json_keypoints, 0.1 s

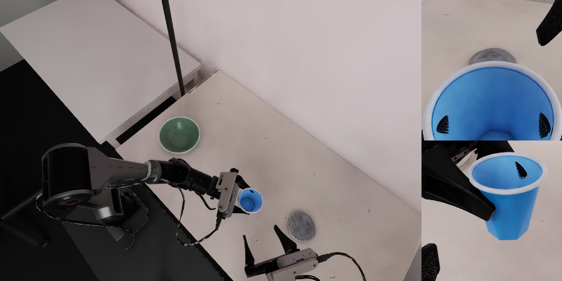R 238 -78 145, 46 80 -38, 87 -50 -1, 89. L 285 7 130, 39 -83 -40, -90 -43 1, 62. Camera 142 19 751, 31 30 -90, 69 -72 0
{"right": {"points": [182.9, -174.4, 190.1, 191.2, -50.7, 145.1, 285.6, -105.5, 144.4]}, "left": {"points": [238.3, 106.1, 178.2, 248.6, -10.9, 130.5, 322.2, 24.3, 129.8]}}

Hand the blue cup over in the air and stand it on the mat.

{"right": {"points": [184.1, -173.1, 188.9, 192.8, -49.9, 143.3, 286.4, -104.0, 143.2]}, "left": {"points": [238.3, 106.1, 178.0, 249.1, -10.7, 130.6, 321.7, 24.0, 129.9]}}
